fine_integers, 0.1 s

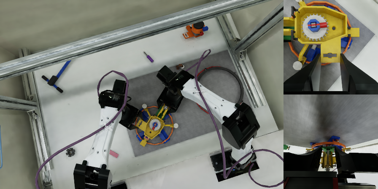R 306 -64 49, -18 17 -97, -74 -67 2, 44. L 276 75 103, -25 -22 -94, -66 75 0, 37. Camera 233 70 956, 18 -5 -98, -28 -96 0
30561,-6389,4945,-27738,12412,3613,4362,27645,7492,10286,10028,-26355,1699,3695

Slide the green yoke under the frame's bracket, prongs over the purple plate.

29929,-5681,5163,-27660,12333,3655,0,27737,7305,10417,10137,-26303,1837,0
